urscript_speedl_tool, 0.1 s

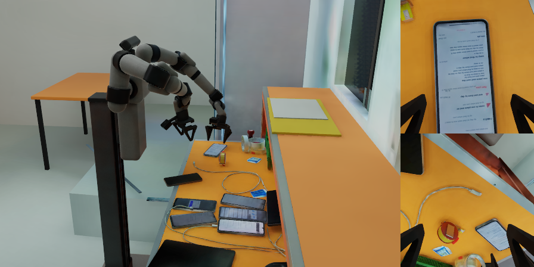R -66 662 1783, 15 98 9, -50 0 87, 88. L 86 773 2016, -22 86 -45, -90 -1 43, 89. Camera 828, 0 34 94, 100 0 0

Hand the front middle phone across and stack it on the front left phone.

speedl(in_tool([0.000, 0.000, 0.000, 0.00, 0.00, 0.00]), a=5) # right
rq_move(1) # right
speedl(in_tool([0.175, -0.024, -0.021, -0.26, 0.00, 0.45]), a=5) # left
rq_move(0) # left
